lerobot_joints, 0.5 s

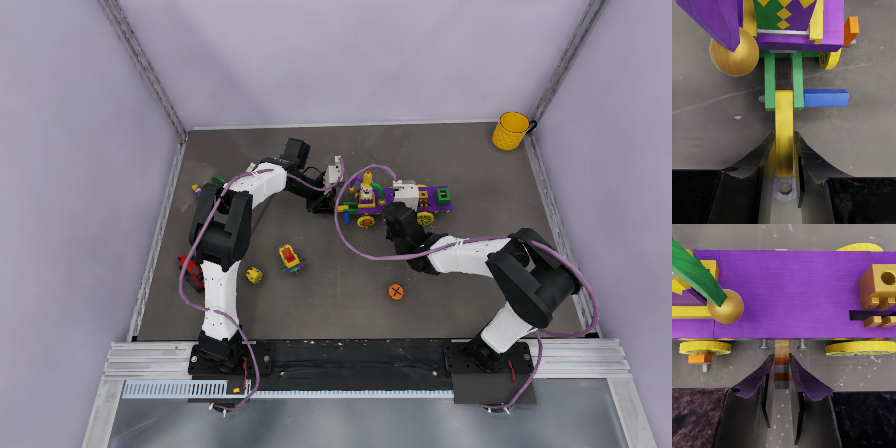R joints 41 93 40 18 34 22, 350 -114 64, 87 3 -49, 3 -100 0, 12. L joints -19 122 88 -33 47 56, 403 56 42, -1 -77 -63, -100 -5 7, 14. Camera -162 12 954, 49 4 -87, 0 -100 -4
{"right_j1.pos": 40.9, "right_j2.pos": 92.8, "right_j3.pos": 39.9, "right_j4.pos": 17.6, "right_j5.pos": 34.0, "right_j6.pos": 21.7, "right_grip.pos": 13, "left_j1.pos": -19.5, "left_j2.pos": 122.4, "left_j3.pos": 88.0, "left_j4.pos": -33.2, "left_j5.pos": 47.0, "left_j6.pos": 56.5, "left_grip.pos": 15}

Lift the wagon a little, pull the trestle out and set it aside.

{"right_j1.pos": 41.2, "right_j2.pos": 92.5, "right_j3.pos": 39.5, "right_j4.pos": 17.7, "right_j5.pos": 34.5, "right_j6.pos": 21.9, "right_grip.pos": 0, "left_j1.pos": -19.9, "left_j2.pos": 120.0, "left_j3.pos": 89.5, "left_j4.pos": -33.5, "left_j5.pos": 48.9, "left_j6.pos": 56.6, "left_grip.pos": 0}
